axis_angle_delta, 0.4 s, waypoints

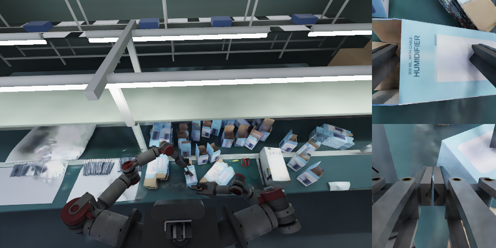R 249 -73 69, 27 70 -66, 94 -35 0, 2. L 381 -68 68, -17 -53 -83, -95 -13 28, 82. Camera -96 -27 1210, 65 -1 -76, -3 -100 -1

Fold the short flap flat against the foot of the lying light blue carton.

right position: 0.2 -0.2 -0.6; rotation: 0.78 -0.22 -0.59 1.2; gripper: 0.1
left gripper: 8.2
